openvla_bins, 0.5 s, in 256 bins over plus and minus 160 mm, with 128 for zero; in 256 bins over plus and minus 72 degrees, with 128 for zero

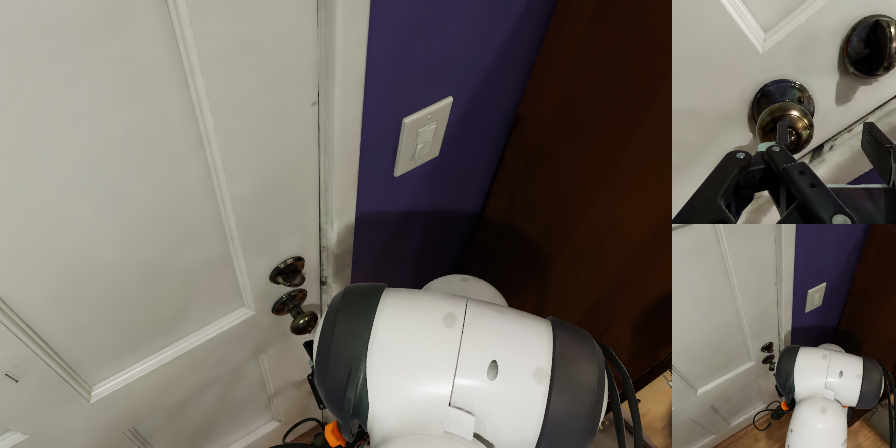R -25 178 995, -50 -75 44, 54 -66 -52, 57. Camera 780, 2 -54 -84

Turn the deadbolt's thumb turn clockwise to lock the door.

109 82 116 128 128 128 129
